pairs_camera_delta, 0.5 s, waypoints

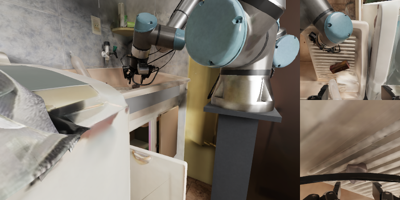R -74 -95 747, -20 57 80, -96 6 -29, 56. L -92 -410 482, -38 82 42, -53 17 -83, 88. Camera 660, 0 -98 -20

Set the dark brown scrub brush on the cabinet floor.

R: position x=-42 y=-37 z=-17 rotation rx=-2.3 ry=+6.9 rz=+1.9 grip=+12
